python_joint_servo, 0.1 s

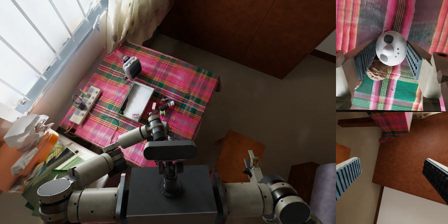R joints 66 -47 48 118 -99 -58 -153, 212 -448 96, 92 0 -39, 39 1 92, 76. L joints -153 -123 154 -66 -27 96 32, 338 -11 25, -7 -23 -97, -96 29 0, 39. Camera 44 17 1248, 36 -2 -93, -4 -100 1
right.servo_j([1.145, -0.813, 0.831, 2.052, -1.736, -1.018, -2.667])
right.gripper.move(0.076)
left.servo_j([-2.668, -2.141, 2.691, -1.148, -0.470, 1.673, 0.563])
left.gripper.move(0.039)

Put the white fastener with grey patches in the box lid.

left.servo_j([-2.693, -2.145, 2.687, -1.168, -0.492, 1.699, 0.545])
left.gripper.move(0.000)
